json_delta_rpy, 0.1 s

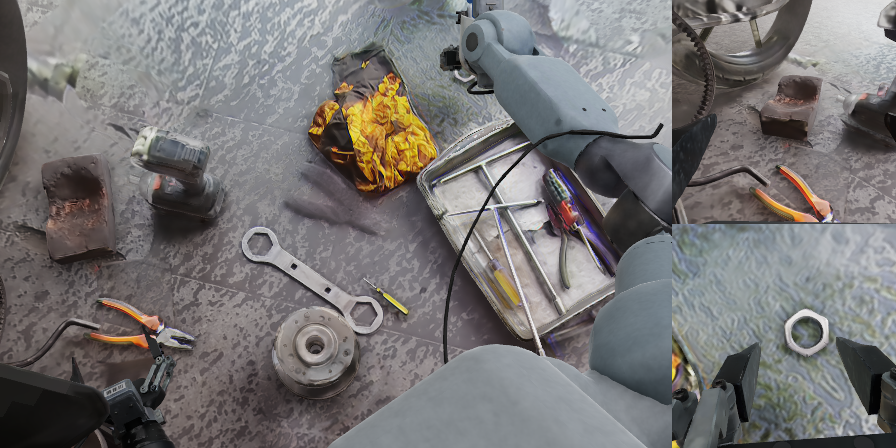R 536 -514 56, 29 -18 -94, -55 -83 -1, 53. L 415 218 233, 96 -12 -27, -13 -99 -1, 101. Camera 102 45 1443, 22 -15 -96, -56 -83 0

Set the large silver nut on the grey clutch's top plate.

{"right": {"position": {"x": 0.0, "y": -0.6, "z": -0.9}, "grip": 0.51}}
